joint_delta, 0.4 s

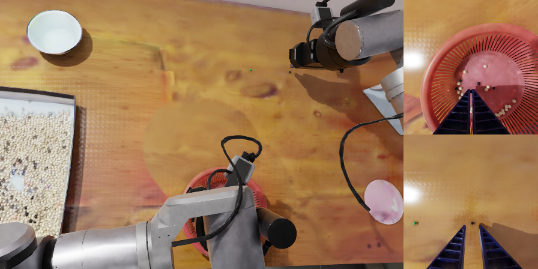R joints -55 -19 13 -50 -23 68 -75, 560 -213 40, 40 1 -91, 1 -100 0, 23. L joints -30 33 -67 -125 17 90 39, 216 38 29, 26 -16 -95, -54 -84 0, 5. Camera 150 198 699, 31 -21 -93, -6 -98 20

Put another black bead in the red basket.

R499504501519501482496501 L500498500502499500500519
